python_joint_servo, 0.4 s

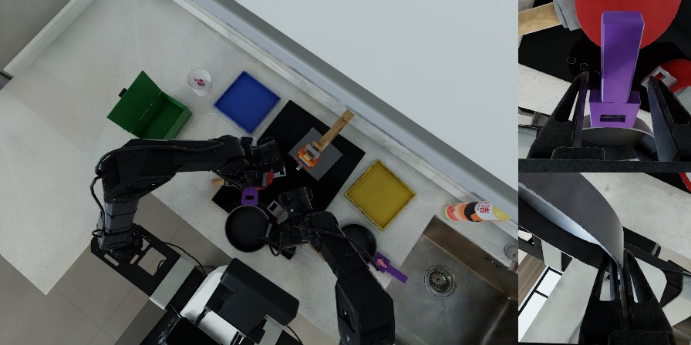R joints 49 121 -94 53 20 37, 198 -3 108, -46 31 -83, 9 -91 -40, 4. L joints -37 107 -84 46 6 -65, 306 124 127, 3 -14 -99, 50 -85 14, 44. Camera 235 47 900, 14 9 -99, 56 -83 0
right.servo_j([0.862, 2.117, -1.645, 0.933, 0.345, 0.641])
right.gripper.move(0.004)
left.servo_j([-0.643, 1.871, -1.470, 0.805, 0.104, -1.138])
left.gripper.move(0.044)

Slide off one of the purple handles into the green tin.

right.gripper.move(0.000)
left.servo_j([-0.640, 1.875, -1.452, 0.783, 0.103, -1.135])
left.gripper.move(0.000)
